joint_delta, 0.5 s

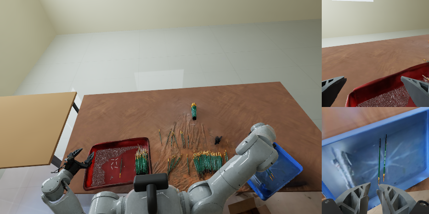R joints -120 48 51 -81 100 36 28, 249 -678 155, -13 -36 -92, 10 -93 34, 15. L joints 106 -70 -148 -118 -11 38 -73, 357 409 217, 89 -35 -28, -37 -93 -1, 79. Camera -120 -42 1152, 65 -3 -76, -8 -100 -3

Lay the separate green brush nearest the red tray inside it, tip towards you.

R445540606510586491416501
